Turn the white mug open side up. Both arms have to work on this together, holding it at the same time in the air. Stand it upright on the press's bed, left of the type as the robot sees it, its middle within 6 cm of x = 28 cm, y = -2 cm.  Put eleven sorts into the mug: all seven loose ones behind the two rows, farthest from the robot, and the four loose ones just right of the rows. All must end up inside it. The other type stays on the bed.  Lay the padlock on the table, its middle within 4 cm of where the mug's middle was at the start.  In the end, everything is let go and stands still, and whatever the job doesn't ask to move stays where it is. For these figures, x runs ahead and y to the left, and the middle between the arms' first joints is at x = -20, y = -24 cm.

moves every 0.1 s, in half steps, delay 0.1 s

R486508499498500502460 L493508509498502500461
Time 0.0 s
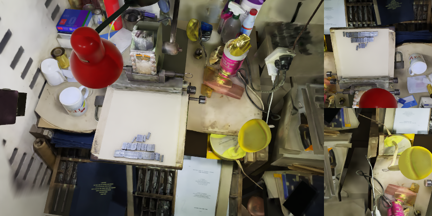C562 R591590293503587549401498511088 L454555283507588547401501513088

R472516501499502506460 L484518518498502500461
R440534502497502510460 L461542546494506503461
R414550501496504517490 L441566571492508503490
R392560503494504521467 L418588597488512505467
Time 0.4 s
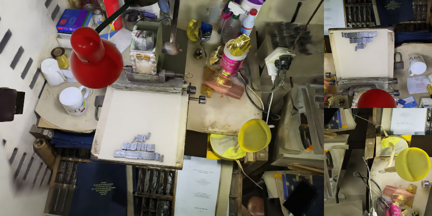C562 R585594293500588548401494511055 L451559287507589546401501515058

R380568503494506523482 L401606615486514505483
R372572503493506525500 L391618628485516508500
R367574502493506525500 L385626635485516508500
R365574502493506525500 L388632636483516508500
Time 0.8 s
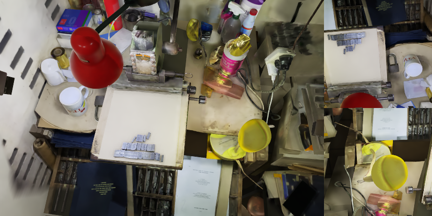C562 R572601293494588546402486514045 L440570300508591541402499520049

R365574502493506525500 L390636636483516508500
R365574502493506525500 L400640635483518508500
R365574502493506525500 L409644634483518508500
R365574502493506525500 L423650633481518508500
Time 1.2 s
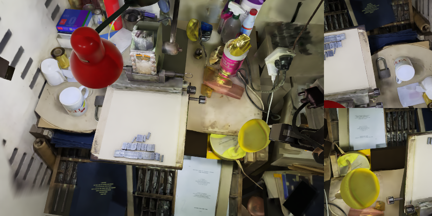C562 R554611294485589544405475517045 L426588318507594533404498528049

R365576502493506525500 L436656633481520510500
R369574502493504525500 L449662632481520510500
R373572501493504525500 L461666631481520510500
R394560501494504521500 L475672629481520510500
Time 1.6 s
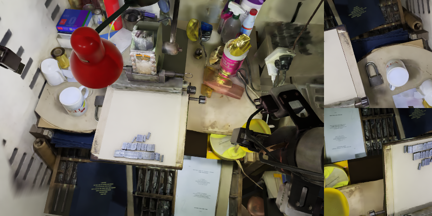C562 R540619294478588542408467520045 L420604332506597525406496535049

R416548501494504517500 L485676628479520510500
R444532500495502511500 L497682627479520510500
R466520500497502506500 L503684624479522510500
R482510500 L509686624479522510500
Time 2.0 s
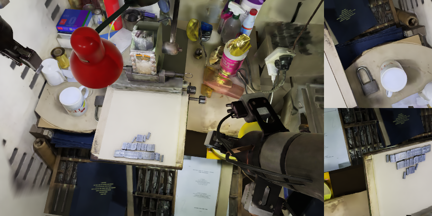C562 R531624294472587540410462522045 L418625348504599517410496543049

R490506501 L511686626479522510500
R494504501 L513688621481520508500
L514692617481520508500
L515692607483518508500
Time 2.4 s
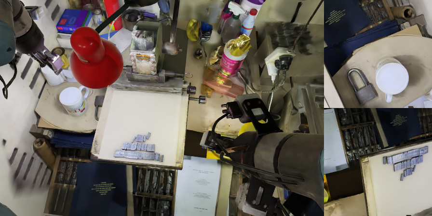C562 R529625294472587540411461522045 L419647363501600508414497551049

L516694597485516508500
L516678579489514507500
L515662565490510505500
L511626547492508503500
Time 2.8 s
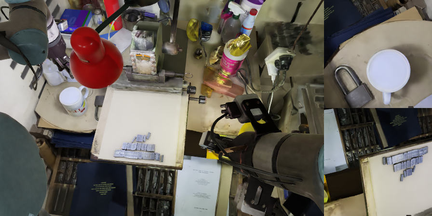C562 R529625294472587540411461522045 L421672374498600501418498557049

L510596533494506503500
L506562521
L503536512
L503520506
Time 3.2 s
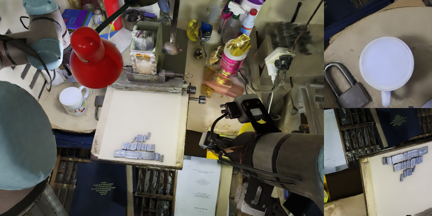C562 R529625294472587540411461522045 L422680377497600500419498558049

L500510504
L500504502
hold
hold
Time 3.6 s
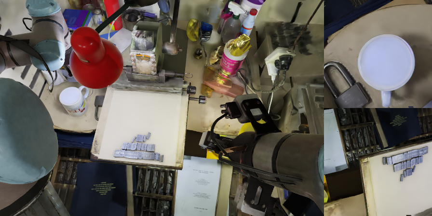C562 R529625294472587540411461522045 L422682378497600499419498559049

hold
L498512500
L496524500
L492548499500498500500
L490570497
L490584497
L490590497
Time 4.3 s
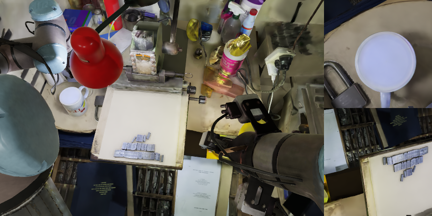C562 R529625294472587540411461522045 L421689378497600500419498559049

L492592497
L492590497
L494578497
L496564496
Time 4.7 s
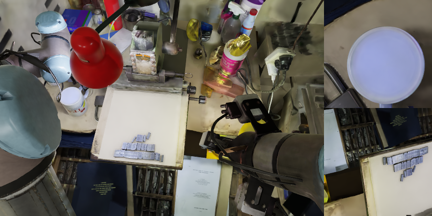C562 R529625294472587540411461522045 L420699378497600500419498558049

L496544496
L498526496
L498514496
L498508496
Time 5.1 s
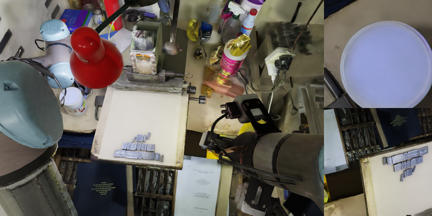C562 R529625294472587540411461522045 L420703378497600500419498558049

L498504496
L498502496
L498502496
hold
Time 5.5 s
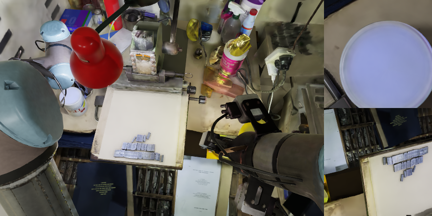C562 R529625294472587540411461522045 L420704378497600499419498558049

hold
hold
hold
L500498502500498500460
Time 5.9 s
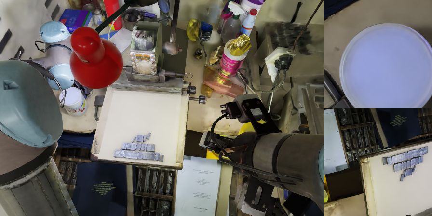C562 R529625294472587540411461522045 L420704377497600499419498558049

L500498502500498500460
L500498502500498500460
hold
L500498502500500500460
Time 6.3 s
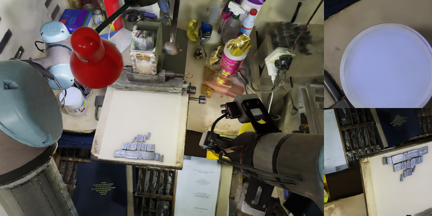C562 R529625294472587540411461522045 L420704377497600499418498557018

L500498502500500500475
L500500500500500500490
L500500500500500500490
L500500500500500500490
hold
L500486500
L500470500
L500432498
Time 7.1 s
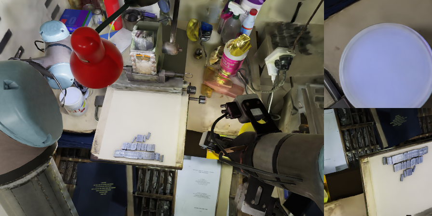C562 R529625294472587540411461522045 L420702377497600499418498557011

L500396496
L500366480504502498490
L500346462505504493490
L501334434507506487490
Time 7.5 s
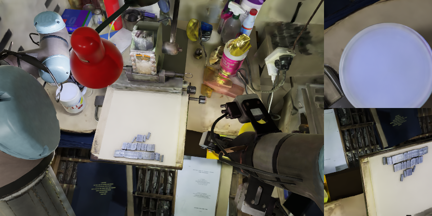C562 R529625294472587540411461522045 L420690376498600500418498558011

L500330405510508481490
L510334382513510472490
L518340365517512466490
L535356352522516458490
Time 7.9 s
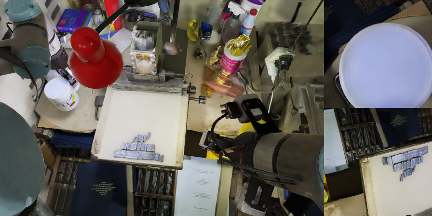C562 R529625294472587540411461522045 L421668363508600505421504561011

L550370340525518449490
L569388332530522441490
L582400324533524434490
R496502496501500512500 L596408325538526426490
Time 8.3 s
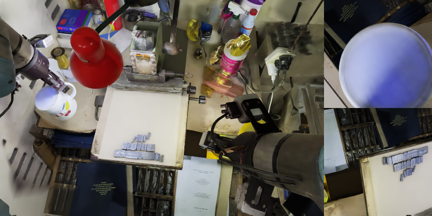C562 R529625294472587540411461522045 L428653343532594513429515569011

R489506493502500522500 L607412328540526419490
R481510490502500538500 L609416348542526419490
R474514487503500550500 L608420364542526419490
R470516483504500558500 L607426386542524421490
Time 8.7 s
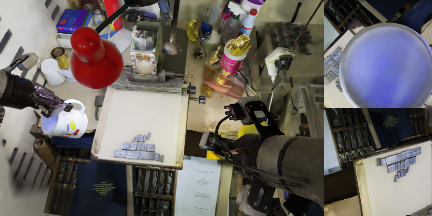C562 R528626294463584540415452522045 L439644325560578520443524578011

R468516481504500562500 L602428401540524423490
R468516481505500564500 L603430411540524423490
R468516481503500566500 L604430419540524423490
R468516479503500566500 L607430424540524419490
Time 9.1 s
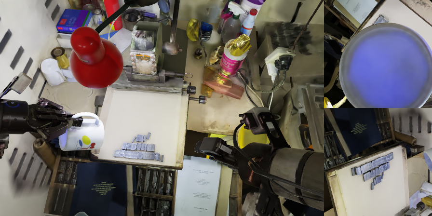C562 R523628292440568542433429521045 L453635311586547522463526589011

R470516479503502566500 L609430428542524417490
R470516479503502566500 L609430430541526415490
R471516477503502566500 L610428432541526413490
R474516479504500560500 L606430435539526415490
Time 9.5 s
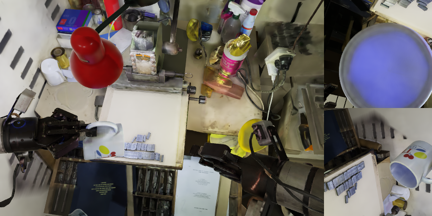C562 R519630290424549544456413521045 L467627303598511516482520596011

R478514478503500552500 L602432437538524420490
R486510483502500536500 L583444449531520432490
R493506487501500524500 L566456459525516447490
R497504490501500512500 L543470473516510464490
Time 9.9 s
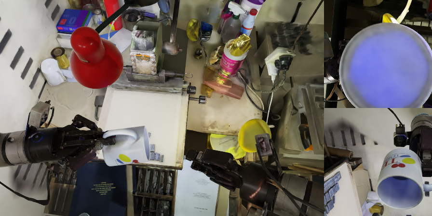C562 R517631289418535544471406520045 L476621297598483507495510599011

R499502494501500506500 L526482483510506479490
L513490491505502487490
L508496495501502494490
L504498498
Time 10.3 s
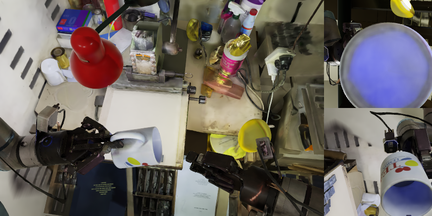C562 R516631288417533545473406519045 L479619295596474504498506600011

hold
hold
hold
hold
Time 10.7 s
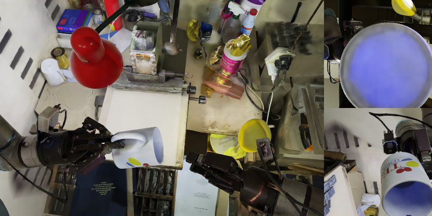C562 R516631288417533544473406520045 L480619295596473503499506600011

hold
hold
R488502505
R477506510502498500500
R454516519504498500500
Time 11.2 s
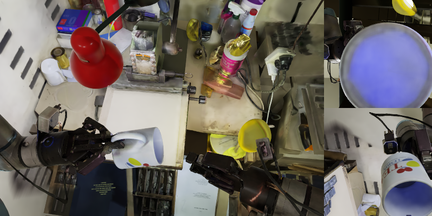C562 R515632288417533544473406519045 L480619295596473503499507600011

R432522527506498501500
R423526532506498501500
R417528533
R419526531
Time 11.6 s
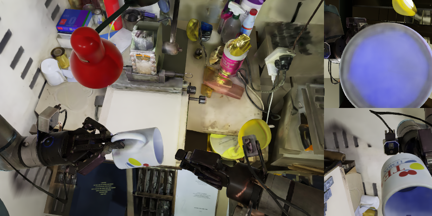C562 R508634291416532544473405517045 L480619295596473503499507600011

R423526530
R434522525
R446518522
R463512514
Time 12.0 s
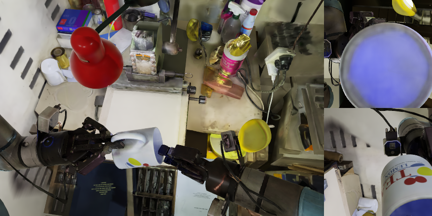C562 R499637295416531544473405516045 L480619295596473503499506600011

R477508510
R486504505
R492502503
R496502502
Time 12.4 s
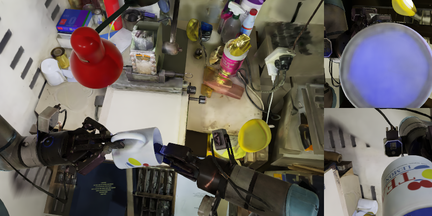C562 R497638295416531544473405516045 L480619295596473503499506600011

hold
hold
hold
hold
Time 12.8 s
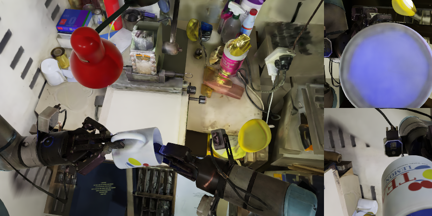C562 R497638296416531544473405516045 L480619295596473503499506600011

hold
hold
R500498500500500500460
R500498500500500500460
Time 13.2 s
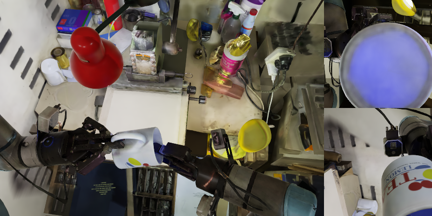C562 R497638296416531544473405516045 L480619295596473503499506600011

R500498500500500500460
hold
R500500500500500500464
R500500500500500500480
